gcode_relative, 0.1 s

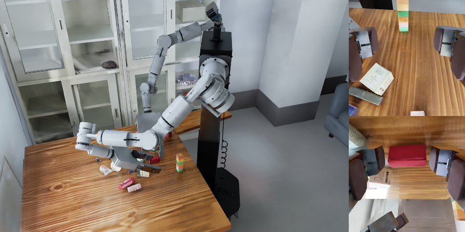R 332 248 26, -22 62 -75, -94 -33 0, 84. L 293 406 124, -68 -46 -57, -54 84 -3, 102. Base. Camera 13 1722 1367, 11 -82 -56, -99 -13 0

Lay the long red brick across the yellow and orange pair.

T1 G91 G1 X0.0 Y0.0 Z0.0 A0.0 B0.0 C0.0 S80.7
T2 G91 G1 X0.0 Y0.0 Z0.0 A0.0 B0.0 C0.0 S101.9
